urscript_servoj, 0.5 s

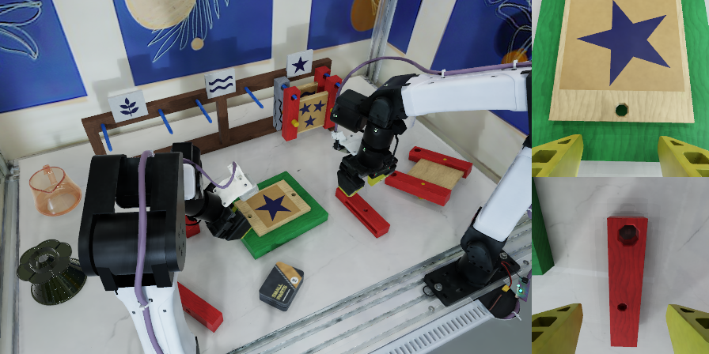R joints 27 89 62 -59 1 20, 249 -184 77, 5 2 -100, 13 -99 -1, 57. L joints -20 98 53 -23 35 56, 299 96 47, 9 -63 -77, -99 -15 0, 51. Camera -200 257 693, 65 -29 -70, -41 -91 0
servoj([0.4703, 1.5584, 1.0853, -1.0367, 0.0203, 0.3483]) # right
rq_move(98) # right
servoj([-0.3424, 1.7028, 0.9218, -0.4025, 0.6031, 0.9713]) # left
rq_move(114) # left

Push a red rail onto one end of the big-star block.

servoj([0.4754, 1.5655, 1.0973, -1.0956, 0.0103, 0.3590]) # right
rq_move(99) # right
servoj([-0.3424, 1.7028, 0.9218, -0.4049, 0.6031, 0.9713]) # left
rq_move(117) # left
